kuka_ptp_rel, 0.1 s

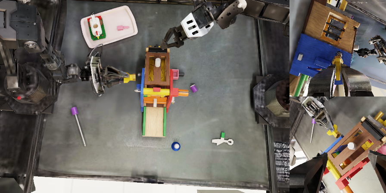R joints -20 -7 13 -158 -49 -159, 100 -30 257, -8 64 -76, 60 -59 -55, 62. L joints 13 24 73 9 -98 -113, 33 110 112, 6 -100 1, 40 4 91, 7. Camera -225 26 863, 25 2 -97, 5 -100 0

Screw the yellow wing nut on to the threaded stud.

R: GRIP(62.8)
L: PTP_REL {A1 2.41, A2 0.49, A3 -0.38, A4 3.72, A5 -0.25, A6 0.49}
L: GRIP(0.0)
